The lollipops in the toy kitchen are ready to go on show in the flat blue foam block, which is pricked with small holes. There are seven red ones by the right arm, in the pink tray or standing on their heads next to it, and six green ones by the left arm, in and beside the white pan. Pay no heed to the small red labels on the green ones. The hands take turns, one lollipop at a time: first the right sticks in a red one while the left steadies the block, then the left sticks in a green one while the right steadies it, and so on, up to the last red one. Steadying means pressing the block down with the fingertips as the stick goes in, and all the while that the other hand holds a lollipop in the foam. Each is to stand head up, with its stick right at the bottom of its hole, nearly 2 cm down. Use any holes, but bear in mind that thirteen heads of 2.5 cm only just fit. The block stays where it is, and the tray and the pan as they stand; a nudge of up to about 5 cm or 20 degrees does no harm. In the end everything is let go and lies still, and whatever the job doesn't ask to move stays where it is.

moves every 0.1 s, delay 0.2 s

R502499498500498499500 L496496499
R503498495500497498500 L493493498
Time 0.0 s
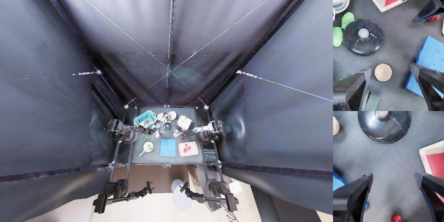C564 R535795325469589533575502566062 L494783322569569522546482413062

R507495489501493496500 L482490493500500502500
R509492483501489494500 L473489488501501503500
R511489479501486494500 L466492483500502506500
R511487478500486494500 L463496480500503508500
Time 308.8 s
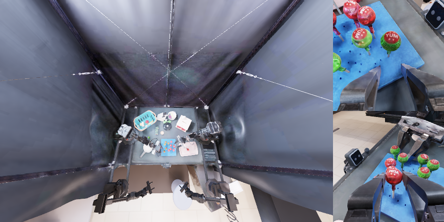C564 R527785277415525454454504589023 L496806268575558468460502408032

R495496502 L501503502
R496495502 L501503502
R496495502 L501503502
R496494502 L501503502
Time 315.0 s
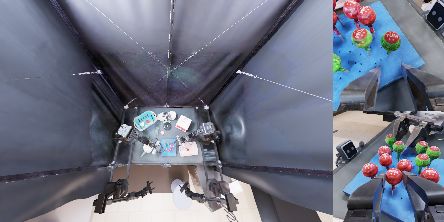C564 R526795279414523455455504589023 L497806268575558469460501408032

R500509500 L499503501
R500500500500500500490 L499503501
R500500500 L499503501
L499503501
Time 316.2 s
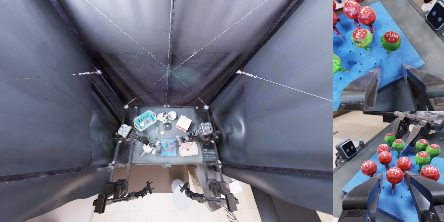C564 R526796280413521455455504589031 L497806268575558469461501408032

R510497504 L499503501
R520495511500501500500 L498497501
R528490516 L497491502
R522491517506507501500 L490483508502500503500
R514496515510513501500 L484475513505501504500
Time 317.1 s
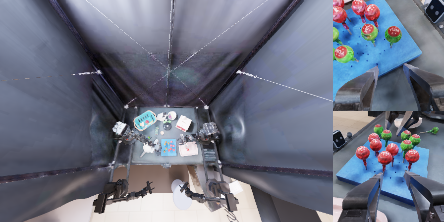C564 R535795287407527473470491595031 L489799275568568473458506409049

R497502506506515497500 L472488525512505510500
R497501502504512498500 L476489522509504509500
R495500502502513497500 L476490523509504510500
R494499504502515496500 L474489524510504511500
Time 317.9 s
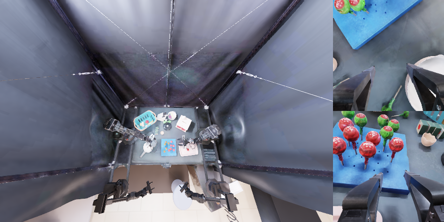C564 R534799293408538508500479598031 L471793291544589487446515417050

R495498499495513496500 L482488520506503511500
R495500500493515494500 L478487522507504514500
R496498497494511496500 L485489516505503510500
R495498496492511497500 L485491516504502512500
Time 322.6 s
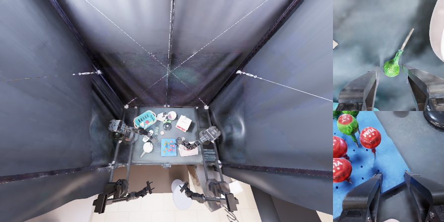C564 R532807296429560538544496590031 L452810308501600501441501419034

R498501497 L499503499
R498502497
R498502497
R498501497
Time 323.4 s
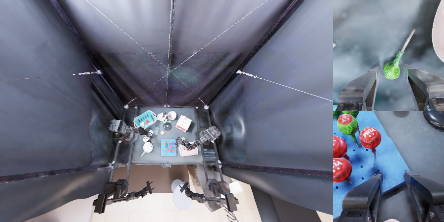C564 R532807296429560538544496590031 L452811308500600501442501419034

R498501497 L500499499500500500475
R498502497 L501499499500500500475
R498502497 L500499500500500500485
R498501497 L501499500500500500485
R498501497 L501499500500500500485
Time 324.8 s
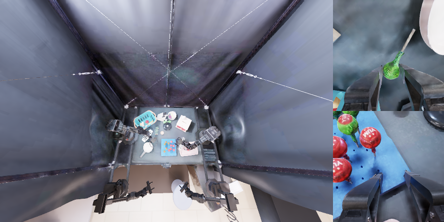C564 R532807296429560538544496590031 L451799308499600501441500419025

R498502497 L507480499499519499490
R498502497 L508490499499521499490
R498501497 L507495499499522499490
R498501497 L508499499499522499490
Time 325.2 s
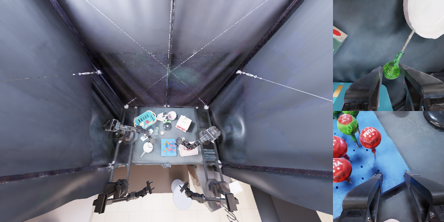C564 R532807296429560538544496590031 L452792308498600500425498434025

R498501497 L507502499499522500490
R498501497 L508502499498522500490
R498501497 L508502499498522500490
R498501497 L508502499498521499490
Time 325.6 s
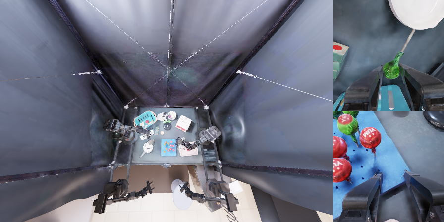C564 R532807296429560538544496590031 L453793308496600500410497457025

R498501497 L508503499498521499490
R498501497 L508503500498521499490
R498501497 L507504500498521500490
R498501497 L506504500498521500490
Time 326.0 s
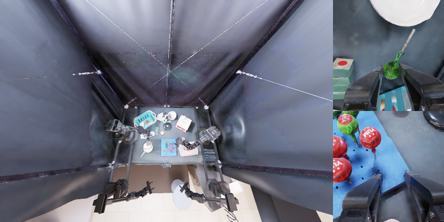C564 R532807296429560538544496590031 L454795307496600499401496484025

R498501497 L507504501498520500490
R498501497 L507504501498520500490
R498501497 L506504501498520500490
R498501497 L507503501498521499490
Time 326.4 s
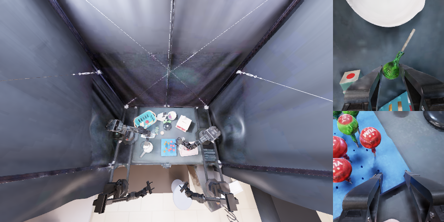C564 R532807296429560538544496590031 L455798307494600498401495515025

R498501497 L507504501498521499490
R498501497 L506505501497521500490
R498501497 L505506501497520500490
R498501497 L505509501498520500490
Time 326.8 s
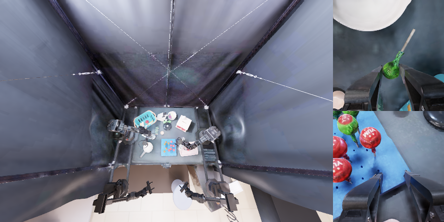C564 R532807296429560538544496590031 L456799307494600497408495538025

R498501497 L505510501498520500490
R498501497 L504514501498513500490
R498501497 L502515501499505500490
R498501497 L500515502
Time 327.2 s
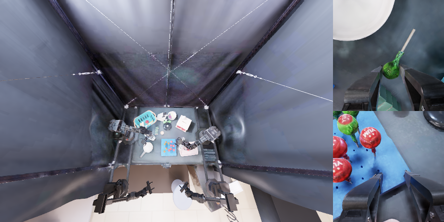C564 R532807296429560538544496590031 L458803307493600496419497559025

R498502497 L499513501
R498501497 L499510501
R498501497 L498509502
R498501497 L498506501
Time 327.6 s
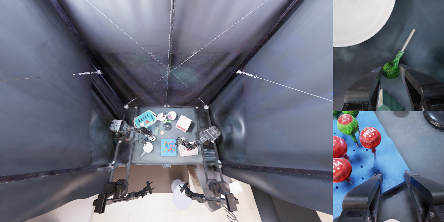C564 R532807296429560538544496590031 L458807307494600496419497559025

R498501497 L498506501
R498501497 L499507501
R498501497 L499506501
R498501497 L499504501
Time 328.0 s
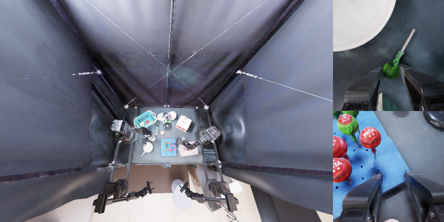C564 R532807296429560538544496590031 L458810307494600496419497559025

R498501497 L498502501
R498501497 L498501502
R498501497 L499501501
R498501497 L499501502
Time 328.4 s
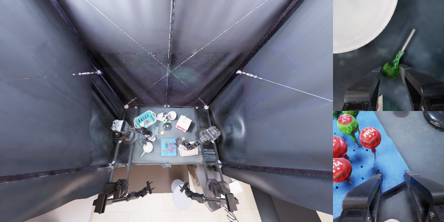C564 R532807296429560538544496590031 L458811307494600496420497559025

R498501497 L498501502
R498501497 L498500502
R498501497 L498500502
R498501497
R498501497
R498501497
R498501497
R498502497
R498501497
R498501497 L500500500500500500514
R498501497 L500500500500500500513
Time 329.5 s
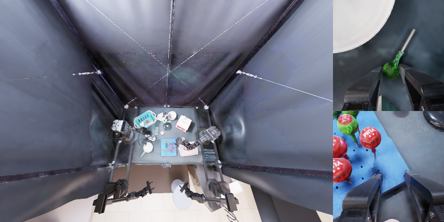C564 R532807296429560538544496590031 L458811307493600496420497559026

R498501497 L500500500500500500510
R498501497
R498501497
R498501497
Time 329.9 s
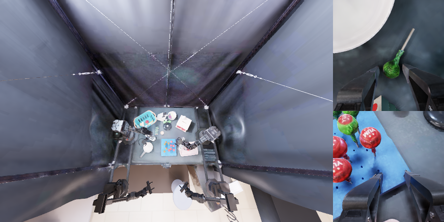C564 R532807296429560538544496590031 L458811307493600496420497559037

R498501497 L500494500
R498501497 L500489500
R498501497 L502482500500497499500
R498501497 L504479500501493499500
R498501497 L506482500501486498514
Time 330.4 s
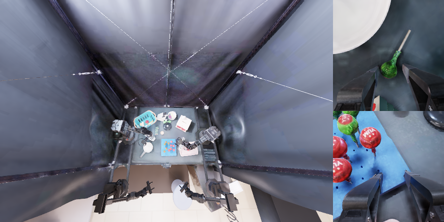C564 R532807296429560538544496590031 L456809307492600496419496559037

R498501497 L506486499502481498514
R498501497 L506490499502479498508
R498501497 L506491499502479498500
R498501497 L507491498502479497500
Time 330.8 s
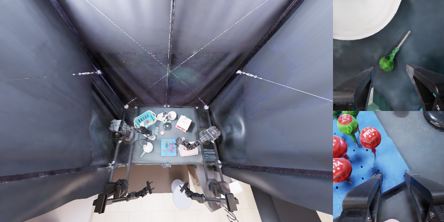C564 R532807296429560538544496590031 L456805308492600496409494540050

R498501497 L507491498502479497500
R498501497 L507491498502479498500
R498501497 L506491498502479498500
R498501497 L507491497502479497500
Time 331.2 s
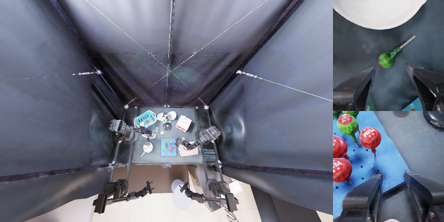C564 R532807296429560538544496590031 L456803308493600497401493513050

R498501497 L507491497502480497500
R498501497 L506492497502480497500
R498501497 L507491498502479497500
R498501497 L507491497502479497500
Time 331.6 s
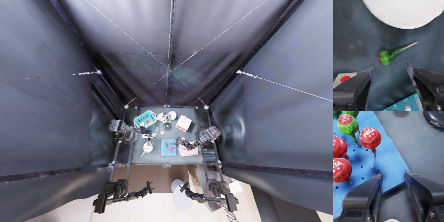C564 R532807296429560538544496590031 L456802308493600497401493484050

R498501497 L507491497502479497500
R498501497 L507491497501480497500
R498501497 L507491498501480497500
R498501497 L508491498501479497500
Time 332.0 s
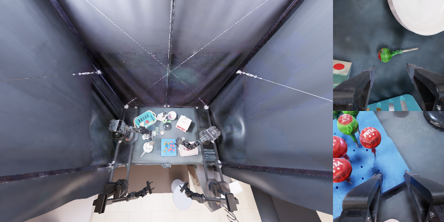C564 R532807296429560538544496590031 L456801308494600498410494458050

R498501497 L508491497502479497500
R498501497 L508491498502479497500
R498501497 L508491498501479497500
R498501497 L508491498501479496500
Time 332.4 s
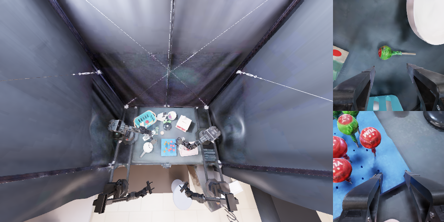C564 R532807296429560538544496590031 L456800308494600499425495434050

R498501497 L507490497501479496500
R498501497 L508490498501478497500
R498501497 L508491498501479497500
R498501497 L508491498502479497500
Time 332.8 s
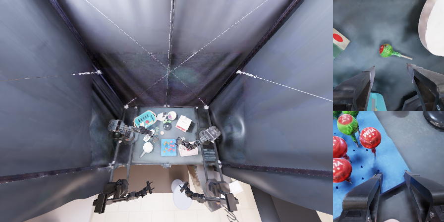C564 R532807296429560538544496590031 L455798307495600499446496416050

R498501497 L508491498502479496500
R498501497 L508490498501479496500
R498501497 L508490499501479496500
R498501497 L508490499501479496500
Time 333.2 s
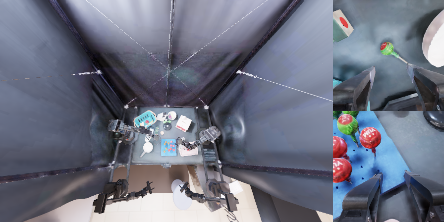C564 R532807296429560538544496590031 L455797307495600499471498404050

R498501497 L508491499501479496500
R498501497 L508491499501479497500
R498501497 L508490499501478497500
R498501497 L508490500501478496500
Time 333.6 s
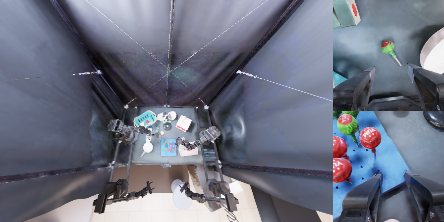C564 R532807296429560538544496590031 L455796307496600499498499400050

R498501497 L509490500502478496500
R498501497 L508491500502480496500
R498501497 L508492500501482496500
R498501497 L508496500501488496500
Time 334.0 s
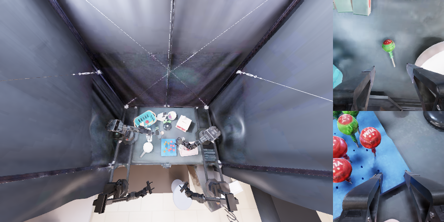C564 R532807296429560538544496590031 L455794307496600500526501403050

R498501497 L508500500501492497500
R498501497 L507501500501495497500
R498501497 L505504501501498498500
R498501497 L504506501
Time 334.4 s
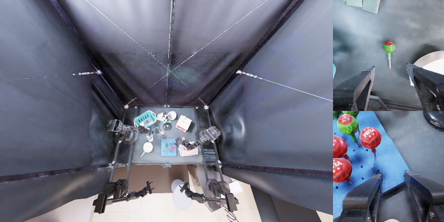C564 R532807296429560538544496590031 L457794307498600500538501407050

R498501497 L503506501
R498501497 L503504501
R498501497 L502502501
R498501497 L502500501
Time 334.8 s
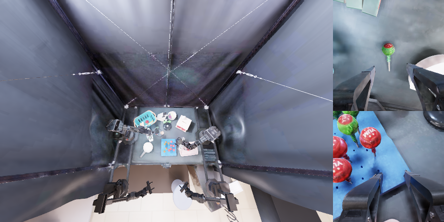C564 R532807296429560538544496590031 L457796307499600500538500408050

R498501497 L502500501
R498501497 L503500501
R498501497 L503500501
R498501497 L503500501
R498501497 L503500501
R498501497 L503500501
R498501497 L502500500
R498501497
R498501497
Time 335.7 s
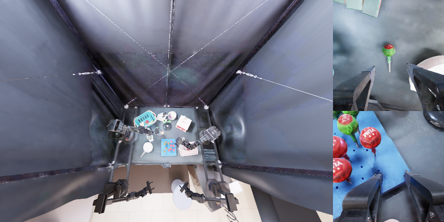C564 R532807296429560538544496590031 L457796307499600500538501408050

R498501497
R498501497
R498501497
R498501497
R498501497
R498501497 L501504500499501501483
R498502498 L501509501499503502483
R498502498 L501516501498505503490
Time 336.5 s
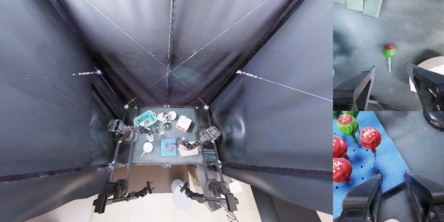C564 R532807296429560538544496590031 L457797307499600501538501408043

R499502498 L501521502498505503500
R499502497 L501517503499503502500
R499502498 L499515503
R499502498 L498514502
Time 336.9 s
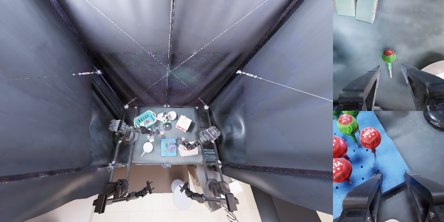C564 R532807296429559538544496590031 L458802307496600499533501406034

R499502498 L498514502499501501500
R499502498 L498513502
R499502498 L498510502
R499502498 L498506501
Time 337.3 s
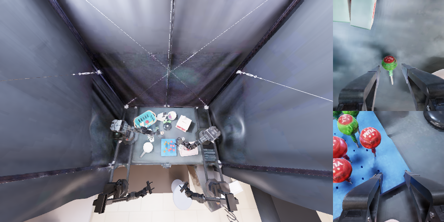C564 R532807296429559538544496590031 L458807307496600499531501405034

R499502498 L498506501
R499502498 L497508501
R499502498 L497507502
R499502498 L498505501
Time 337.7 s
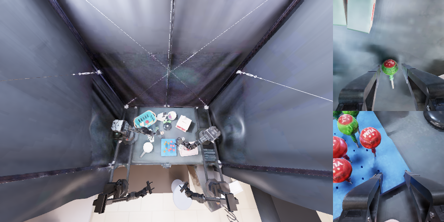C564 R532807296429559538544496590031 L458809307496600499531500405034

R499502498 L498504501
R499502498 L498503501
R499502498 L497502501
R499502498 L498501501
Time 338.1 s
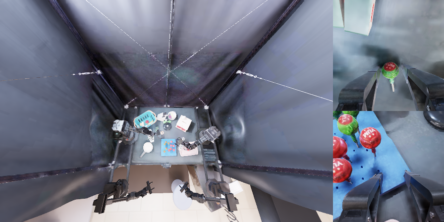C564 R532807296429559538544496590031 L458811307496600499531500405034

R499502498 L498501501
R499502498 L498501501
R499502498 L498500501
R499502498 L498500501
R499502498 L498500501
R499502498 L498500501
R499502498 L498500501
R499502498 L498500501
R499502498 L498500502
R499502498
R499502498
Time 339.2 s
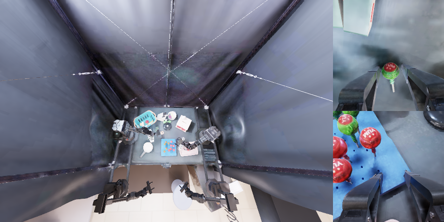C564 R532807296429559538544496590031 L458811307495600499531500405034

R499502498
R499502498
R499502498 L499500500500500500475
R499502498 L500500500500500500475
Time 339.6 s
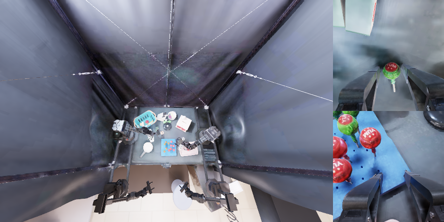C564 R532807296429559538544496590031 L458811307495600499532500405034

R499502498 L500499500500500500484
R499502498 L500499500500500500484
R499502497 L500499500500500500484
R499502498 L501497500
R499502498 L501496500
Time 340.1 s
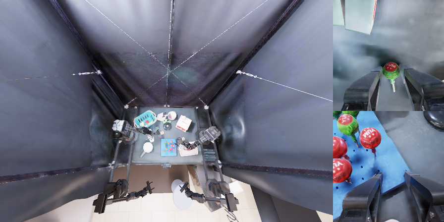C564 R532807296429559538544496590031 L457811307494600499532500405026

R499502498 L502488500
R499502498 L503480500
R499502498 L504460500
R499502497 L507444500
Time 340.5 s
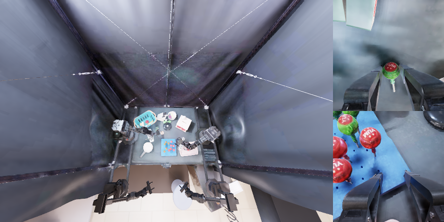C564 R532807296429559538544496590031 L456809308493600499531501405026

R499502498 L511449497498500492490
R499502498 L513461494495500487490
R499502498 L517474492493501481490
R499502497 L519481490493501479490
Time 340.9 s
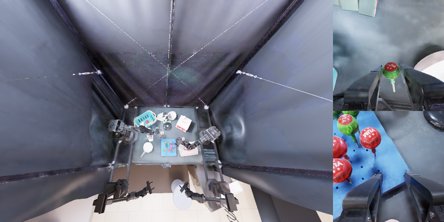C564 R532807296429559538544496590031 L457794307499600496531497405026

R499502498 L519488489493501478490
R499502498 L519490488493501478490
R499502498 L519493487494501478490
R499502498 L520494487495501477490
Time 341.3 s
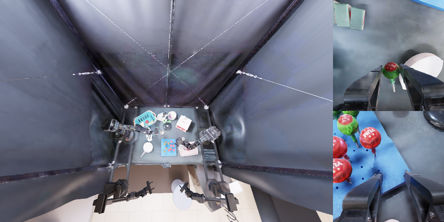C564 R532807296429559538544496590031 L464788303527595487525480405026

R499502498 L521495485496502477490
R499502497 L522495483497503477490
R499502497 L522496482498503477490
R499502498 L523495481499502477490
